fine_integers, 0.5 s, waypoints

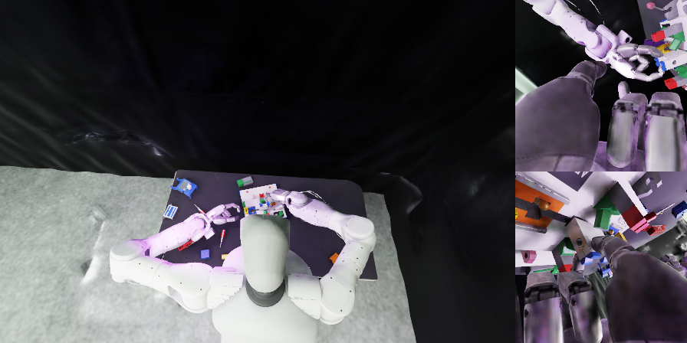R 476 -6 98, -13 48 -87, -95 -30 -2, 18, tips -37 -82 197, -34 -106 195, -18 -75 99, 1 -78 91, 19 -87 80. L 363 141 196, -6 -98 -16, 95 0 -32, 29, tips -44 77 197, -42 114 197, -17 75 101, 3 76 93, 21 82 84. Camera -86 36 1324, 53 2 -85, 8 -100 2
47568,-634,9753,-22319,16281,5776,1806,-3714,-8165,19658,-3390,-10574,19523,-1757,-7466,9887,112,-7829,9054,1933,-8684,8012,36341,14093,19631,11896,15660,-13830,2918,-4360,7700,19699,-4196,11398,19731,-1658,7480,10082,284,7553,9271,2060,8246,8411

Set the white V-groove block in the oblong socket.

47556,-662,9058,-22339,16272,5777,1304,-3718,-8155,19663,-3392,-10579,19526,-1756,-7465,9888,112,-7829,9054,1933,-8685,8012,36360,14095,19616,11899,15651,-13816,3101,-4337,7748,19684,-4166,11317,19702,-1658,7480,10082,284,7553,9271,2060,8247,8411
